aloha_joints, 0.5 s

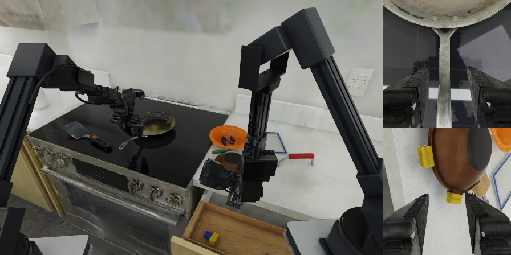R joints 47 36 55 -126 57 108, 311 -173 79, 79 -13 -59, 51 -37 77, 37. L joints -10 53 -20 -8 35 23, 588 187 64, 34 -16 -93, -42 -91 0, 39. Camera -186 16 596, 84 -6 -54, -8 -100 0
[-0.173, 0.919, -0.355, -0.142, 0.609, 0.399, 0.60, 0.813, 0.637, 0.965, -2.200, 0.992, 1.878, 0.57]

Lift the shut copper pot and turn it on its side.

[-0.304, 0.705, -0.004, 0.133, 0.320, 0.235, 0.62, 0.868, 0.619, 0.890, -1.973, 0.880, 1.980, 0.55]
